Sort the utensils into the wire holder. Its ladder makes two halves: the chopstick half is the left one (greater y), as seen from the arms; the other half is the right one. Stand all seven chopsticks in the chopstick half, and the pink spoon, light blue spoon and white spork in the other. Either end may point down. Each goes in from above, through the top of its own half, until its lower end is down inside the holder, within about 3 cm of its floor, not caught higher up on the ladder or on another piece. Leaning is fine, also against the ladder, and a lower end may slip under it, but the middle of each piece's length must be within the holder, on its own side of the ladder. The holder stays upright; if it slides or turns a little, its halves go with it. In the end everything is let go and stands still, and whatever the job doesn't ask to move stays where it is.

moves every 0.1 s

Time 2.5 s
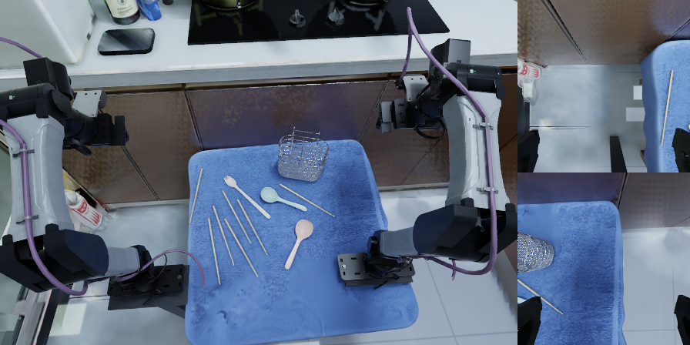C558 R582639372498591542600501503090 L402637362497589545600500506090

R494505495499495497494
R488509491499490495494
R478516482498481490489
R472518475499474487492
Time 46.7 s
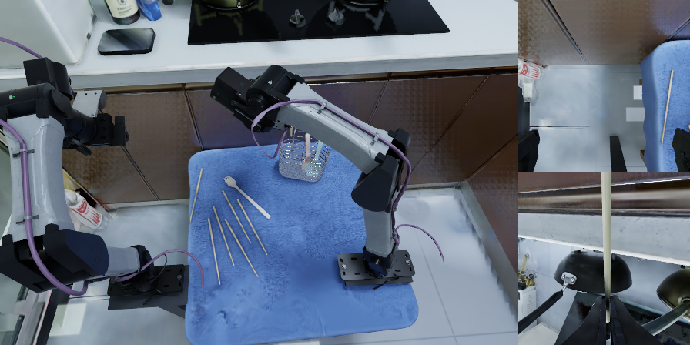C558 R515616390543525587410508543002 L402637362497589545600500506090

R499496501503501497499
R499495500503500497499
R500494500503500497499
R500495499503500497499
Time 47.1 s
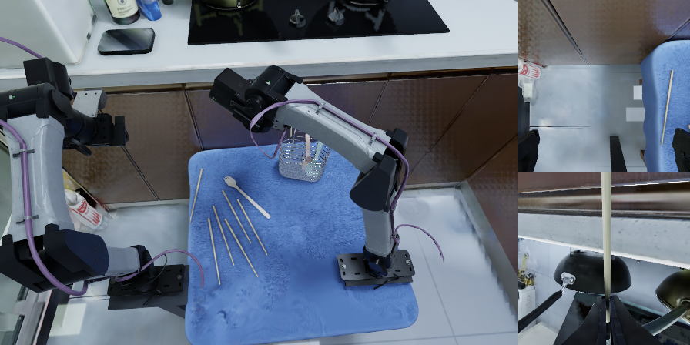C558 R515617390543525587410509543002 L402637362497589545600500506090

R501494499503501497499
R501493499503501498499
R501493499503501498499
R500493499503500498499
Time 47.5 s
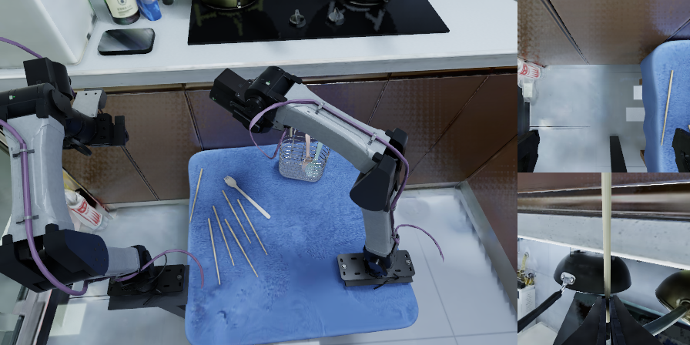C558 R515617390544525587410509543002 L402637362497589545600500506090

R500493499503500498499
R500493499503500498499
R501493499503500498499
R501493499503500498499
R501493499503501498499
R502492498503501498499
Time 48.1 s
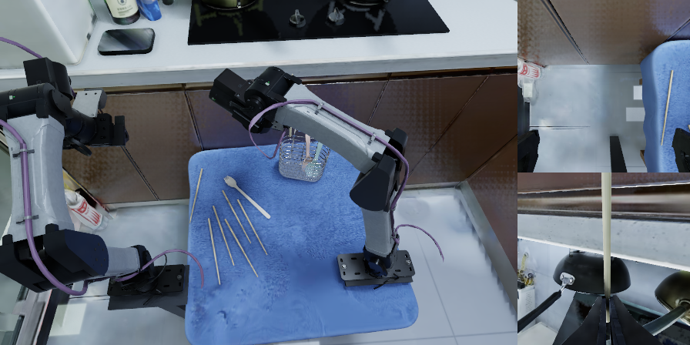C558 R515617391543525587410509543002 L402637362497589545600500506090

R502492498503501498499
R501492499503500498499
R501492499503500498499
R500492499503500498499
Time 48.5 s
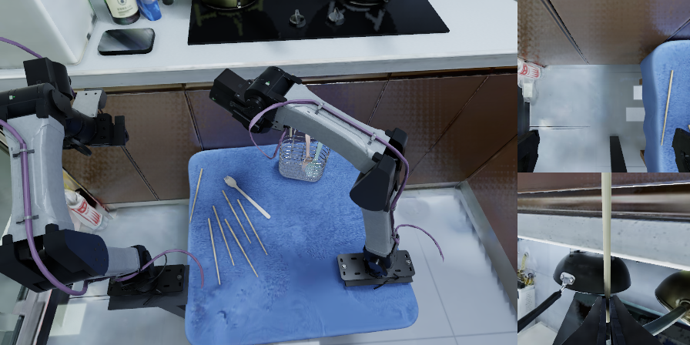C558 R515617391544525587410509543002 L402637362497589545600500506090

R501492498503501498499
R501492498503501498499
R503499498504501498499
R504507498505501497499
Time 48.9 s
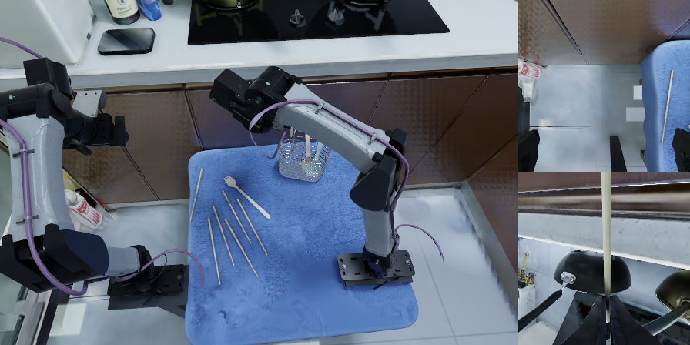C558 R515618390544524586410510543002 L402637362497589545600500506090

R505514497505501496499
R505510496506501499499
R505511495507500502499
R504517494507500503499
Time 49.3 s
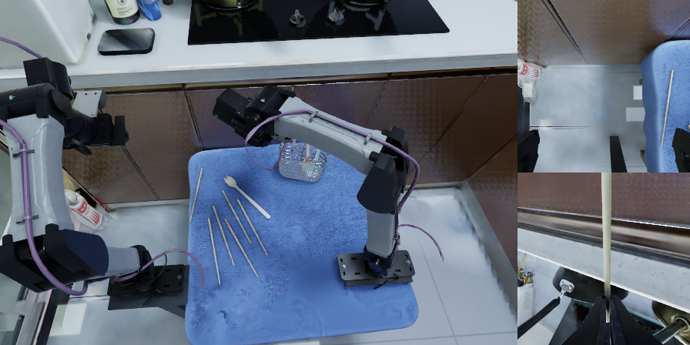C558 R516628390545523586411515543002 L402637362497589545600500506090

R504527493507500503499
R502532494507500504499
R501535494507500504499
R501534494507501505499
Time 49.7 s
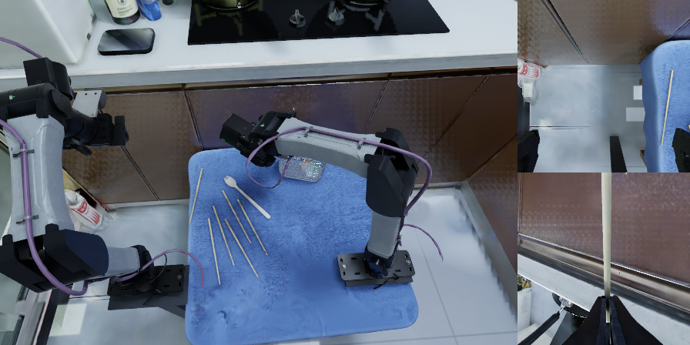C558 R518644387545523586411517542002 L402637362497589545600500506090

R500530495508501506499
R500530495508501506499
R500526496507500504499
R499521498506500503499
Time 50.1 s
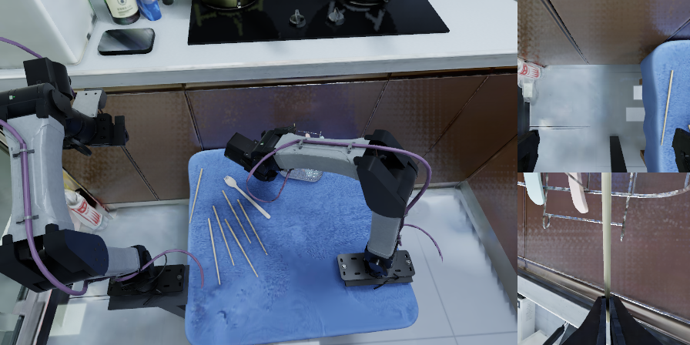C558 R519656385545523586411513543002 L402637362497589545600500506090

R497509500506500502518
R497500501505500502518
R497497501505500501514
R499497500504501499500
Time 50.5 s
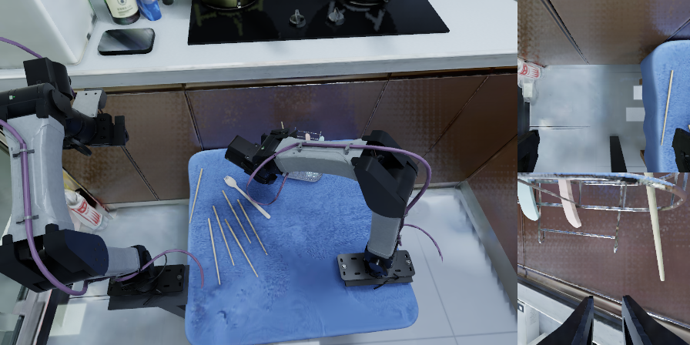C558 R519658386544523587410509543019 L402637362497589545600500506090

R500497499503501498500
R500496499503500497500
R499496499502500497500
R499495499503500497500
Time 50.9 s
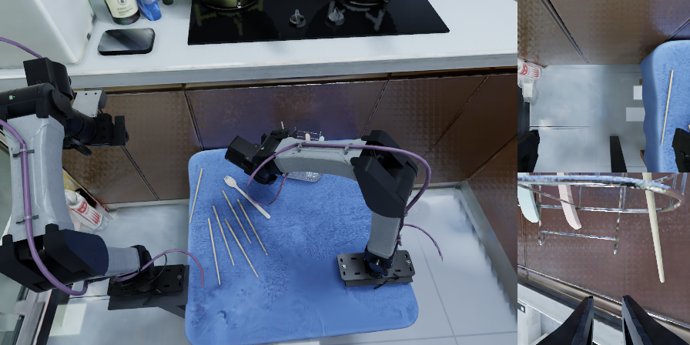C558 R519658386544523587410508543019 L402637362497589545600500506090

R499496499503500497500
R500495499502500497500
R500496500502500497500
R500496500502500497500
R500496500502500497500
R500496500502500497500
R500496500502500497500
R500496500502500497500
R500496499502500497500
R500496499502500497500
R500497499
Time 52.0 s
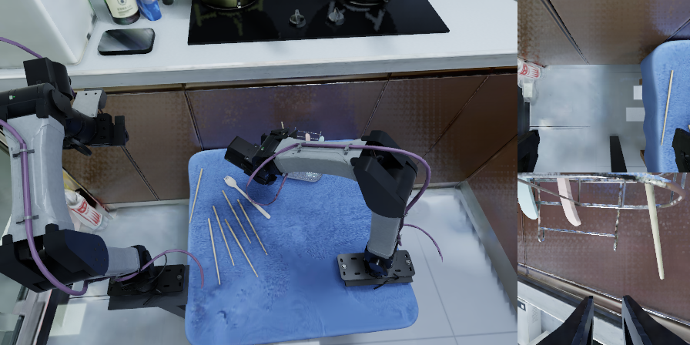C558 R518658385544521587410508543019 L402637362497589545600500506090

R500498500
hold
hold
R498490495
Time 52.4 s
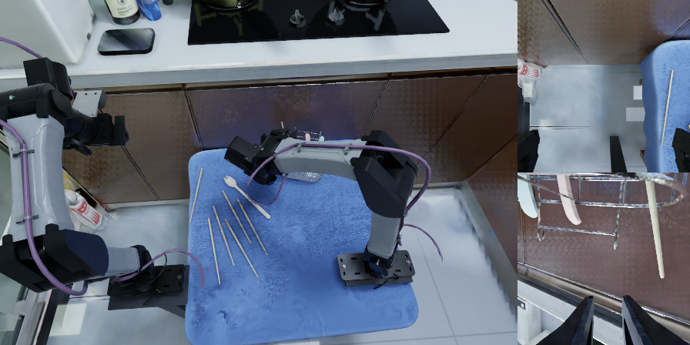C558 R518657385544521587410509543019 L402637362497589545600500506090

R495482489500499498500
R489472476496494500500
R485467464492489502500
R482484447485483503500
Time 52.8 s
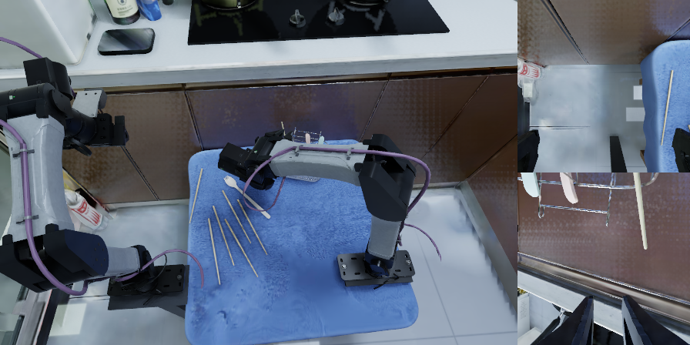C558 R513652378537523590407512535019 L402637362497589545600500506090

R481498436479479506500
R480522432475478506500
R482544432473479504500
R481557434472480502500
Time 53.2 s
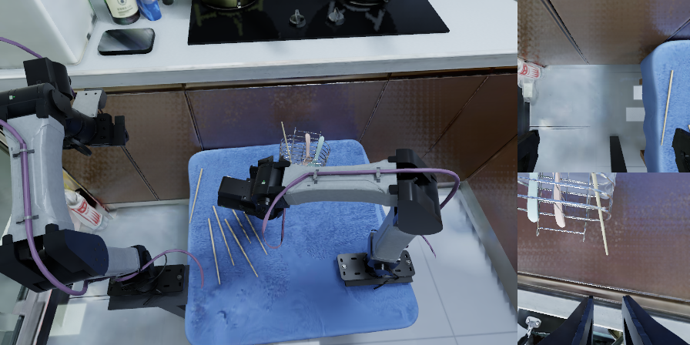C558 R505656357513541590401513508019 L402637362497589545600500506090

R479559435472480504500
R476555435473481507500
R475552434473481509500
R472552433473481508505
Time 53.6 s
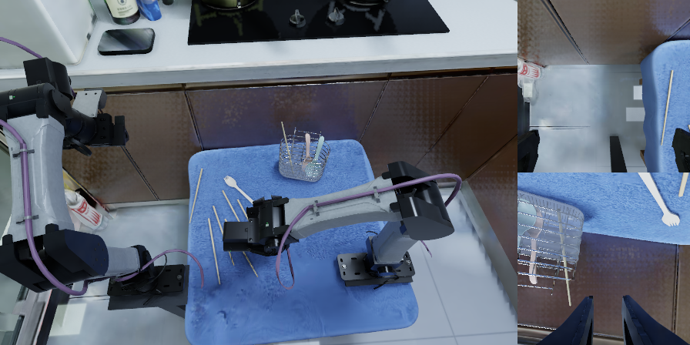C558 R499673337494560579402512484020 L402637362497589545600500506090

R472553431472481508505
R471552430472481507500
R471553429472481506500
R473550435475482505500
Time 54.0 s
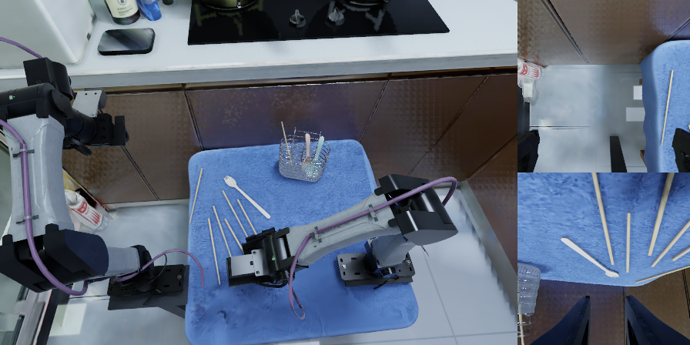C558 R492688317477576561407501463023 L402637362497589545600500506090

R476547440476484504500
R480537451480487504500
R483528459483489503500
R488518472487493502500
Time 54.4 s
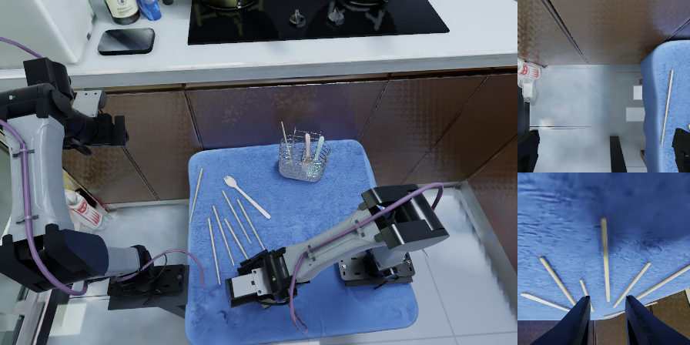C558 R488698304468583546413493451023 L402637362497589545600500506090

R493511482490496501500
R497507488493498500500
R500506491494498500500
R501506492495498499500
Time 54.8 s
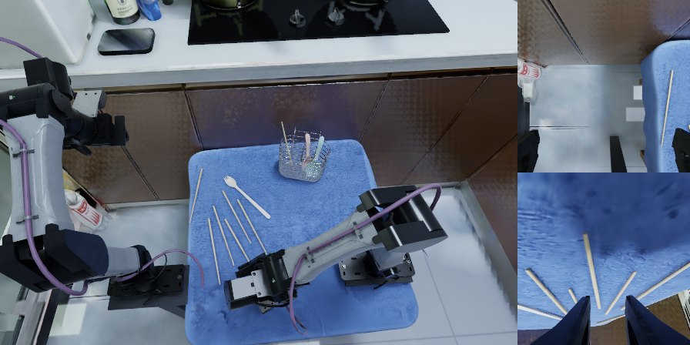C558 R486699302466584543414490450023 L402637362497589545600500506090

R501506493495498499500
R501505493496499499500
R501505493496499499500
R502505493496499499500
R502505493496499499500
R502505494496499499500
R502505494496499499500
R501505494496499499500
R501504494496499499500
R501504494496499499500
R501504494496499499500
R501504494496499499500
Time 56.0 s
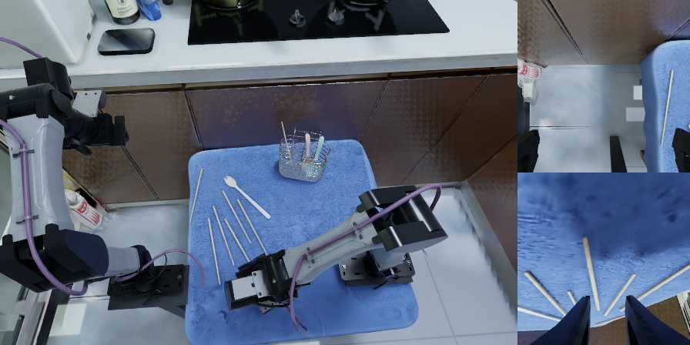C558 R486700301466584542414490450023 L402637362497589545600500506090

R501504494496499498500
R501504494496499499500
R501503496497500499500
R501503497
